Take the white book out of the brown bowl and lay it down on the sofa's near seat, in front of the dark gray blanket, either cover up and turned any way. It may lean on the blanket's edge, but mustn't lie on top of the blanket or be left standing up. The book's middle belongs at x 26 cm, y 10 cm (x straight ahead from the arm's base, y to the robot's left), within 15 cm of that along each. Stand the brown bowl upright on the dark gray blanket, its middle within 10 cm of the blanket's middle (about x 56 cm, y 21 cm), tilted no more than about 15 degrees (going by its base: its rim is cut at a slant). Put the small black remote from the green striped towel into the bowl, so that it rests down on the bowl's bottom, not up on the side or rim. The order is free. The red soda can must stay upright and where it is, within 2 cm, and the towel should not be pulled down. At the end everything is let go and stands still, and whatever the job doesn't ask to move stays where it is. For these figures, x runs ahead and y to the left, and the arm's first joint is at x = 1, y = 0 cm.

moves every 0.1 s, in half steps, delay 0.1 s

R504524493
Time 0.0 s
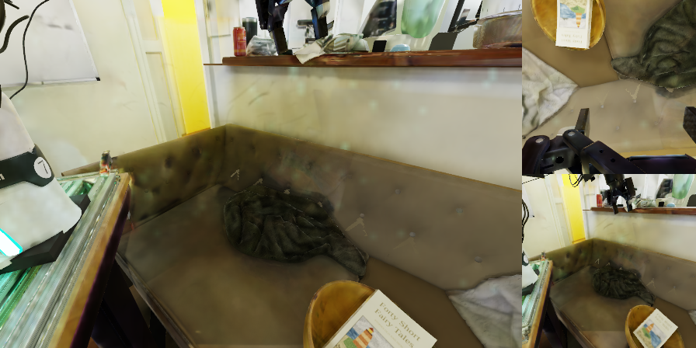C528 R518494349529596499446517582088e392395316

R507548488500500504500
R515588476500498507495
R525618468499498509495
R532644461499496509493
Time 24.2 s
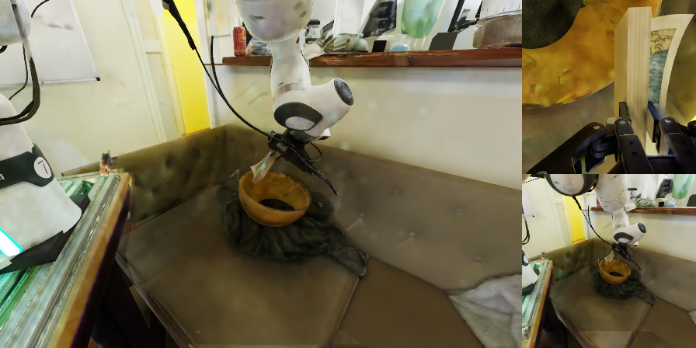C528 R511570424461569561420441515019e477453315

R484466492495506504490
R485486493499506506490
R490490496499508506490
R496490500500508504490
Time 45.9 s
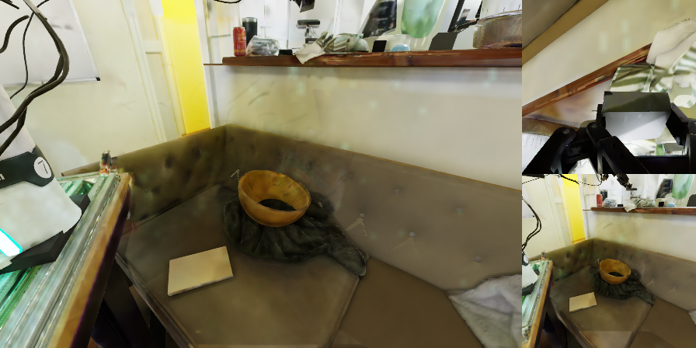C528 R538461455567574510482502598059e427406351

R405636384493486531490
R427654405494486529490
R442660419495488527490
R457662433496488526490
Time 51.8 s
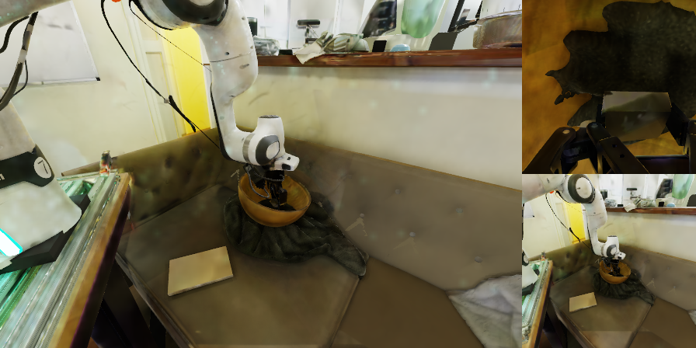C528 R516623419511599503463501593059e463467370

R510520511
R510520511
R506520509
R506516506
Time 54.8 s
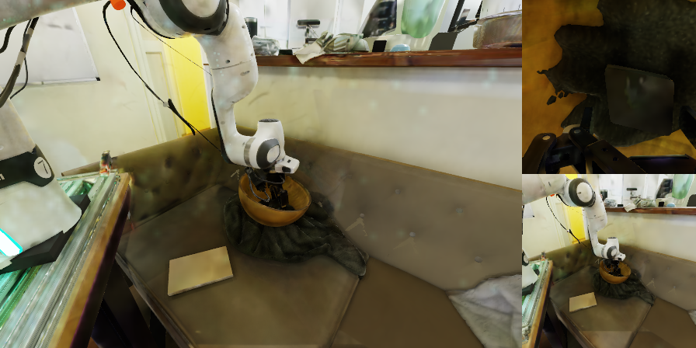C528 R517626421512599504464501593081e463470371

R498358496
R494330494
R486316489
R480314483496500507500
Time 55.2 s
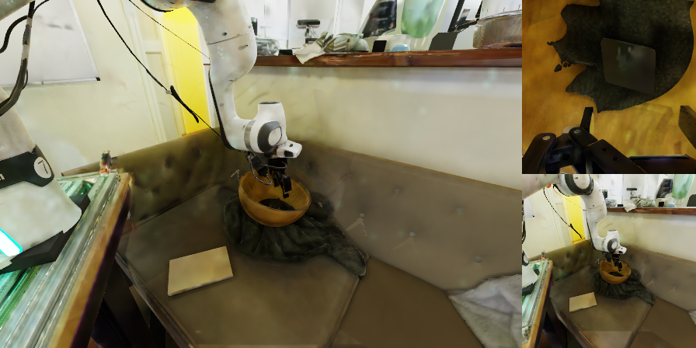C528 R520609423515599506464500593081e461457369

R474318481496500507500
R473320479496498510500
R473324479497498508500
R475374480497496508500
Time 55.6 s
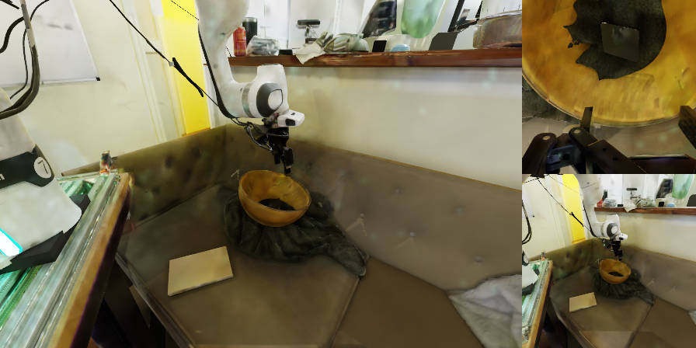C528 R520584423515599506465500594081e456437363

R477424481496496507500
R477468484496494507500
R480496490497494508500
R485504493497496508500
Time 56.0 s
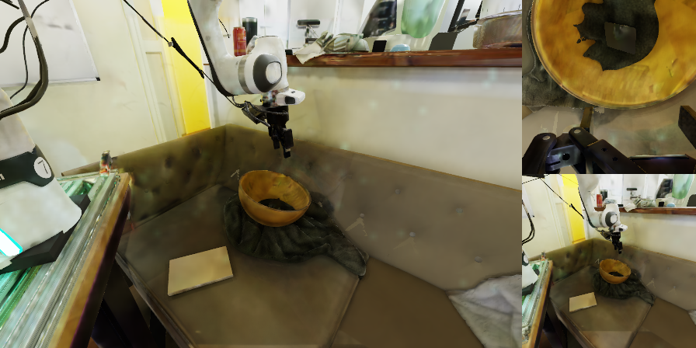C528 R519571421515599505466501594081e452427358

R490500496499496506500
R496498500500496504500
R499496502
R501496503
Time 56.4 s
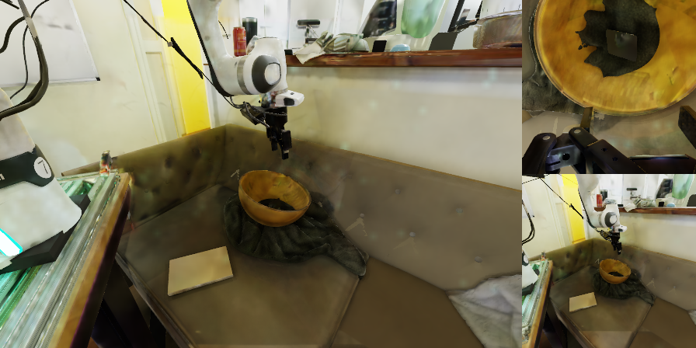C528 R517572421513599504464501593081e452427358

R501496503
R502494504
R502496504
R503496502
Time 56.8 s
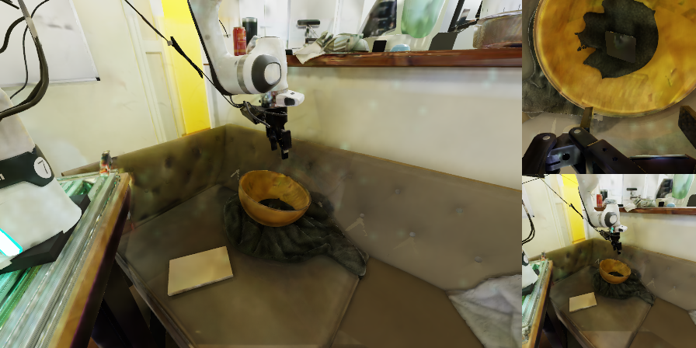C528 R517571421512599504463500593081e452427358

hold
hold
hold
hold
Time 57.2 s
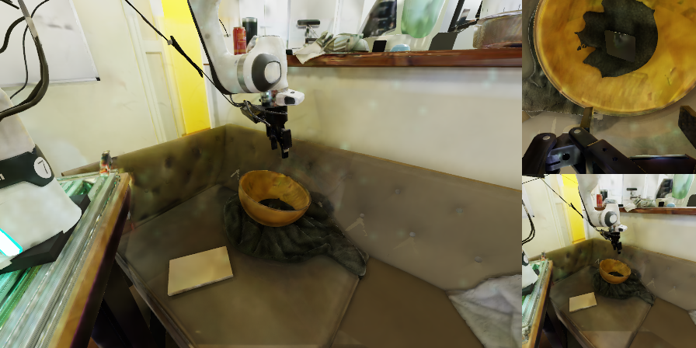C528 R517571421512599504464500593081e452426357

hold
hold
hold
hold
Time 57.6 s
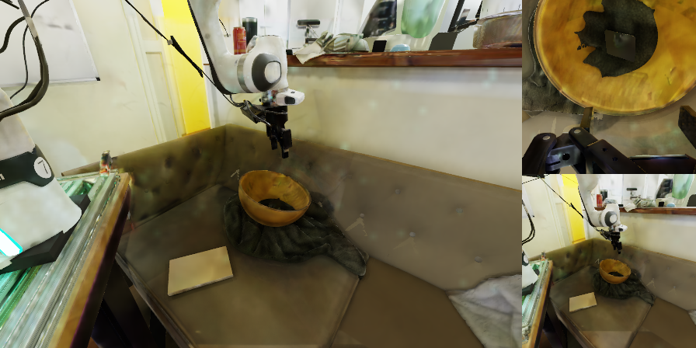C528 R517571421512599504464500593081e452426357

hold
hold
hold
hold
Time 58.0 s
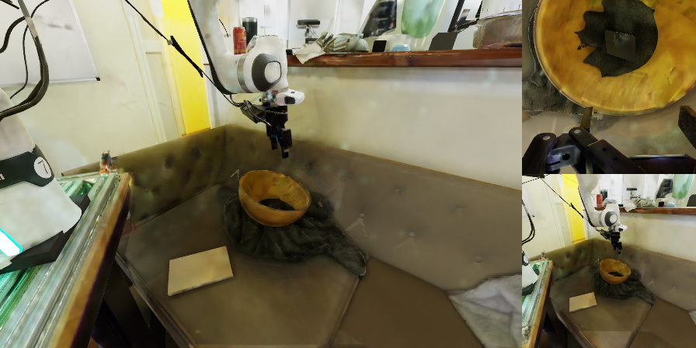C528 R517571421512599504464500593081e452426357

hold
hold
hold
hold
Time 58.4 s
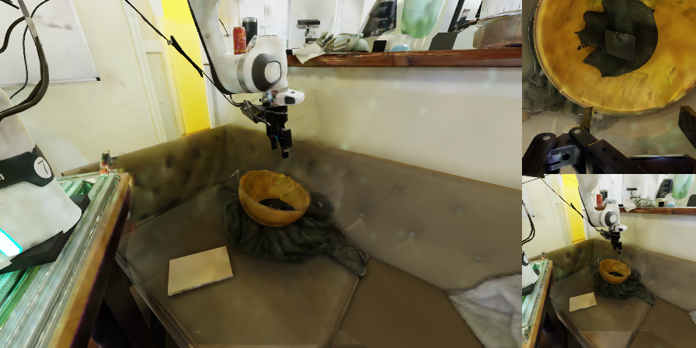C528 R517571421512599504464500593081e452426357

done
